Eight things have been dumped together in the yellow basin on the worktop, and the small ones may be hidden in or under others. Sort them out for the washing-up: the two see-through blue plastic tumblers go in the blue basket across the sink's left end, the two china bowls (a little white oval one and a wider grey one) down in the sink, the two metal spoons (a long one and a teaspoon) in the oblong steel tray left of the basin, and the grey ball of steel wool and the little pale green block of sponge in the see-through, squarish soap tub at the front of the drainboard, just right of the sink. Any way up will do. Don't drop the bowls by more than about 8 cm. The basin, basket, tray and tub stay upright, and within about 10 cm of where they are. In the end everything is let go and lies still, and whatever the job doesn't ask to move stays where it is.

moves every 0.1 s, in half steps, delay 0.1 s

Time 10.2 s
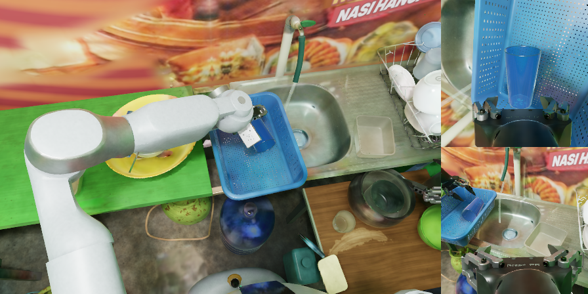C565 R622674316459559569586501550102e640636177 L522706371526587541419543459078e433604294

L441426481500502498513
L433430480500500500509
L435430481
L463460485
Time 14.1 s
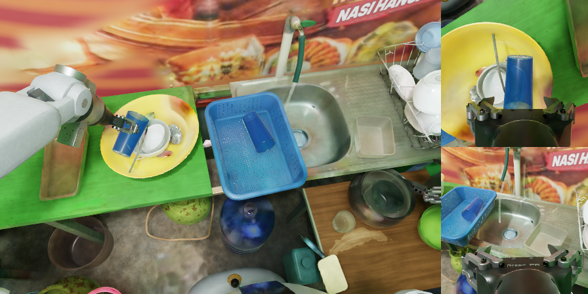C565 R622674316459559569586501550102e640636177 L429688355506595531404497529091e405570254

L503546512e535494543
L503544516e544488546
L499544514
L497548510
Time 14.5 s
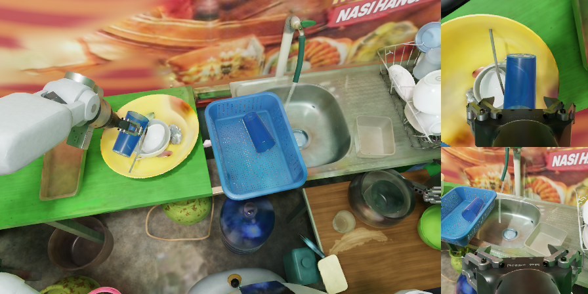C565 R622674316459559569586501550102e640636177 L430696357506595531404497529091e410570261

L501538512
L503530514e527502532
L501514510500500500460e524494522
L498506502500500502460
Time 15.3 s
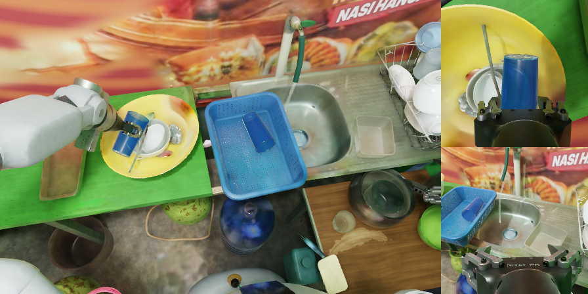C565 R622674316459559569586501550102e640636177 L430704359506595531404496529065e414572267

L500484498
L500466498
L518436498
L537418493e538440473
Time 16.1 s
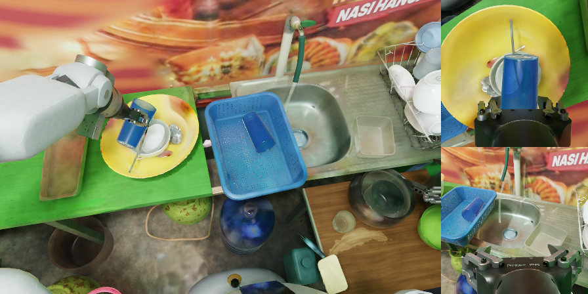C565 R622674316459559569586501550102e640636177 L441684358506595531404497528065e423558261

L546456500e553462492
L512486499
L496502496
hold
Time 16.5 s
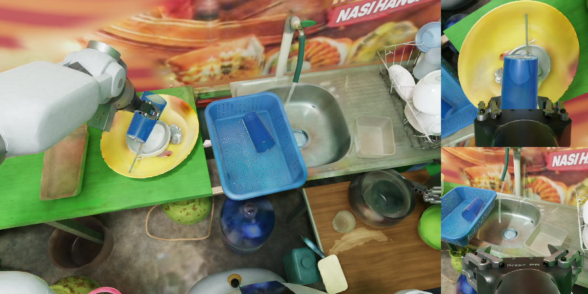C565 R622674316459559569586501550102e640636177 L449676358506595531404496529065e431552260

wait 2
L534500505502510500490e507500507
L622506508508538503490e532500523
L734518491512574503490e563500541
L814534446510596499490e584504553
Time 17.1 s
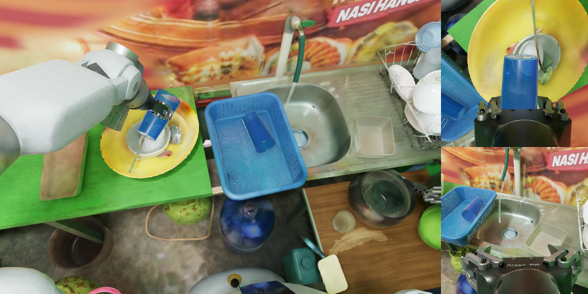C565 R622674316459559569586501550102e640636177 L465676359510593534411493546065e434552262

L701526449504560498490e553506535
L690528417500560496490e550508530
L707526399504572494490e557512533
L690528385499562494490e554510531
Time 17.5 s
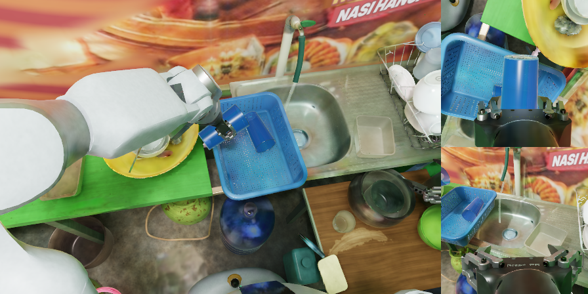C565 R622674316459559569586501550102e640636177 L512681347529591529446490584065e446553269

L571516444498524498490e521506512
L513504489
hold
hold
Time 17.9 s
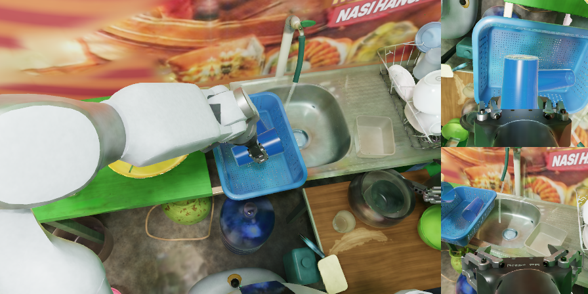C565 R622674316459559569586501550102e640636177 L529684335535591522462492592065e451555273

hold
L500524502
L500548502
L498562498e470552546
L500558498e458562547
L504556498
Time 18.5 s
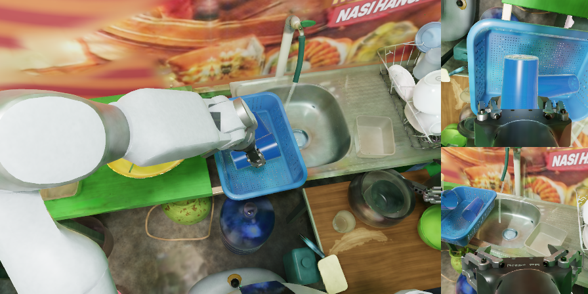C565 R622674316459559569586501550102e640636177 L528693336535591523462491592065e450561278

L504556500
L500556504e473562538
L500558502e463572537
L504556500
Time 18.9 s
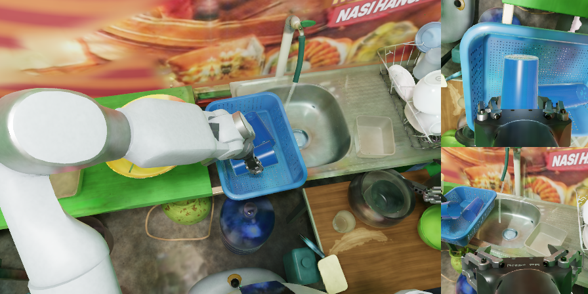C565 R622674316459559569586501550102e640636177 L528705335535591522463492592065e445572286

L504556500
L502544504e480556522
L500534504e470556518
L501514506500498498518
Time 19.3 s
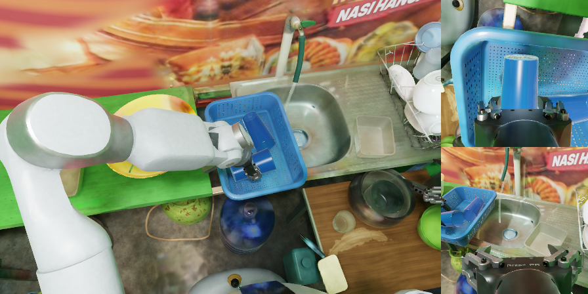C565 R622674316459559569586501550102e640636177 L528715335535591522463492592065e442582291

L502504504500500500518
L502498504500500500516
L502498504500500500505
hold
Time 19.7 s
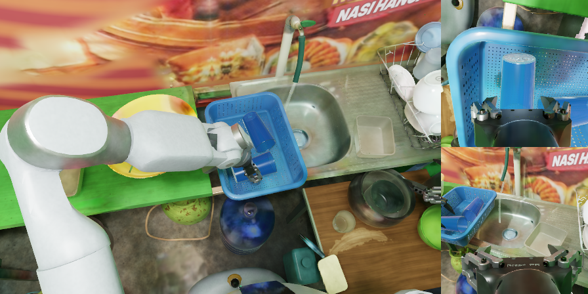C565 R622674316459559569586501550102e640636177 L528717335535591522462492592081e440586292

hold
hold
L488454497
L474408494
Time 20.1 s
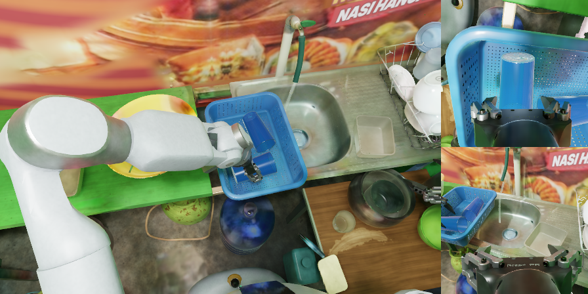C565 R622674316459559569586501550102e640636177 L528715335535591522462492592081e439584290

L451392506502500498460
L435408509500500500460e437448437
L418416515500498502460e441452433
L420416517502500500480
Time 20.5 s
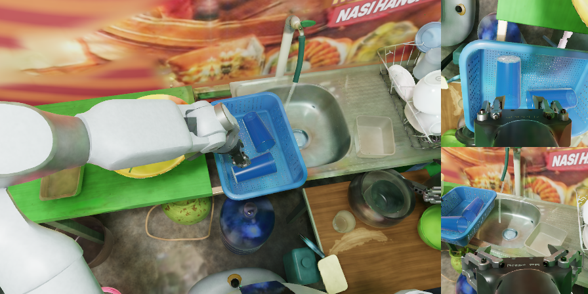C565 R622674316459559569586501550102e640636177 L518696337535591522463492592046e430573280

L451452510502500500491
L484486503
L499502494
L498502496
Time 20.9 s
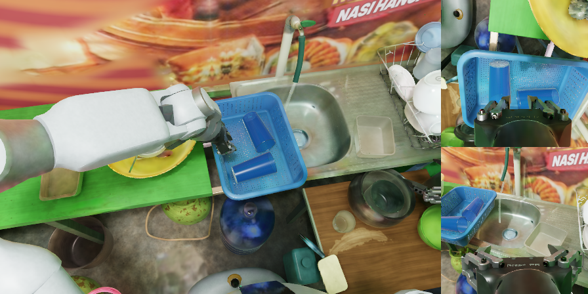C565 R622674316459559569586501550102e640636177 L510687339535591523462491592032e424568273

L498502496
hold
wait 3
L494500505500496500500e498500498
L474498522500484500500e497496494
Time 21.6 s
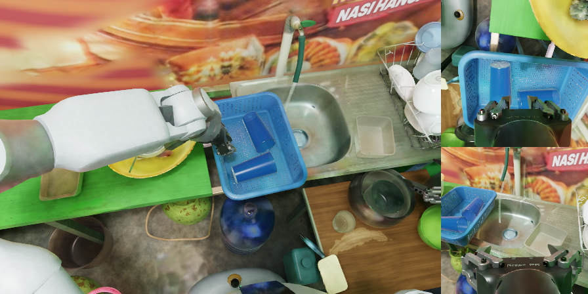C565 R622674316459559569586501550102e640636177 L509688339535591523462492592032e424568272

L444496542502468502500e493492487
L413494557505454506500e490488481
L387494559505444508500e488486477
L364496547501440510500e486486475
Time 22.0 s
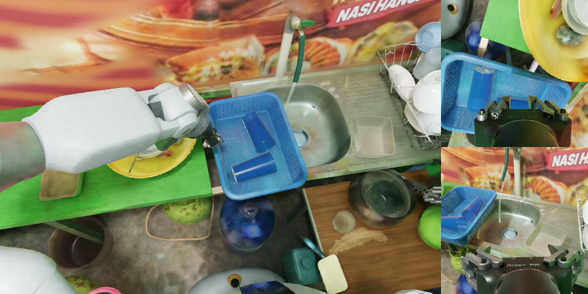C565 R622674316459559569586501550102e640636177 L496687347525591532440489579032e422566270

L347498529499438514500e486486473
L340494515497438516500e486486473
L346494495495442518500e488486473
L357494482493448515500e488488475
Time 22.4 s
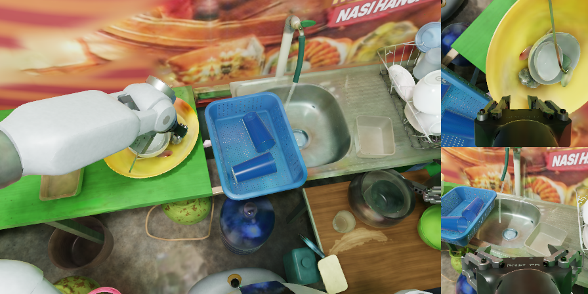C565 R622674316459559569586501550102e640636177 L465687351500593536413483546032e420564264

L384496472491458513500e490490479
L412494475493468509500e491494483
L449494484498482506500e495496490
L478496496500492502500e498498496
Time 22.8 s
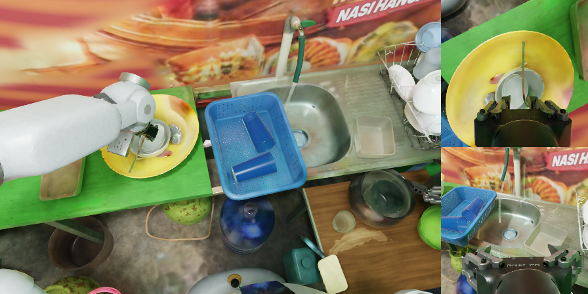C565 R622674316459559569586501550102e640636177 L444686346484595528405477522032e418562260

L496500500
hold
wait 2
L494518505
L491538509
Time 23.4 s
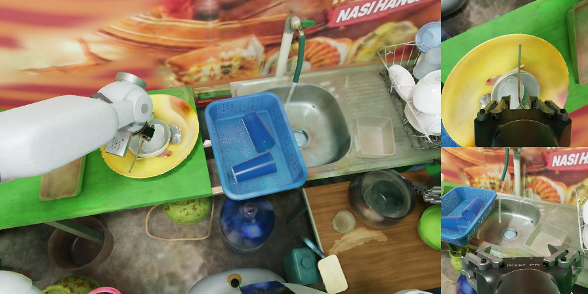C565 R622674316459559569586501550102e640636177 L442687346483595528405477520032e418562260

L489548509e523508532
L489548511e529504533
L487544513
L487548511
